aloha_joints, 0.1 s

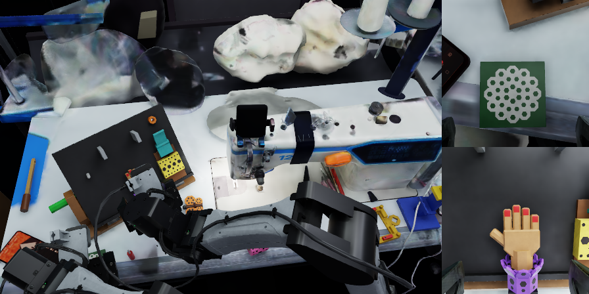R joints 66 116 71 12 35 20, 307 234 108, 81 39 -44, 44 -90 0, 79. L joints 57 63 28 -35 22 44, 169 357 45, 48 7 -87, 16 -99 1, 88. Camera -95 109 820, 58 -7 -81, -13 -99 0
[1.002, 1.103, 0.488, -0.603, 0.377, 0.764, 0.90, 1.149, 2.027, 1.246, 0.212, 0.610, 0.353, 0.81]

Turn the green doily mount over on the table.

[0.965, 1.159, 0.460, -0.496, 0.362, 0.722, 0.90, 1.149, 2.027, 1.246, 0.212, 0.610, 0.353, 0.82]
